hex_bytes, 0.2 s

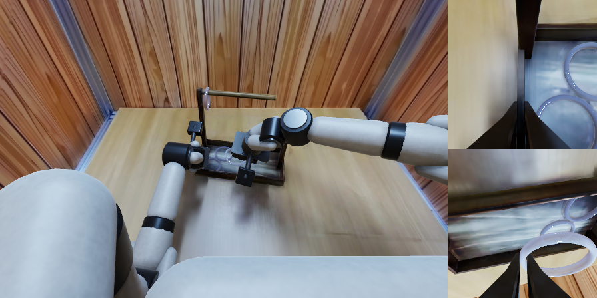R 65 504 449, -10 92 37, -96 -18 20, 7. L -91 571 513, 10 75 66, 99 0 -16, 7. Base. Camera 605, 0 72 69, 100 0 0

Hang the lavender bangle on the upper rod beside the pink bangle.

7DC80869F6FD840969FFF800800800800800800FFF800800800
